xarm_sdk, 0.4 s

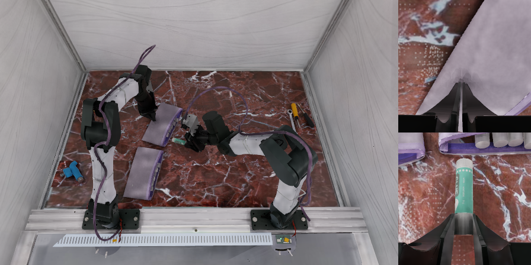R 296 35 51, 29 80 -53, 93 -37 -4, 18. L 432 190 35, 18 -15 -97, 18 -97 18, 0. Camera -174 -3 941, 50 -1 -86, 0 -100 1
right.set_servo_cartesian([296.1, 35.1, 50.8, -176.1, -58.1, 65.1])
right.set_gripper_position(174)
left.set_servo_cartesian([432.2, 189.7, 34.9, 169.5, -8.2, 12.0])
left.set_gripper_position(0)

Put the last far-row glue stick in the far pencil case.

right.set_servo_cartesian([297.0, 40.7, 56.5, -180.2, -60.7, 70.0])
right.set_gripper_position(31)
left.set_servo_cartesian([431.7, 190.4, 29.9, 169.7, -7.3, 12.2])
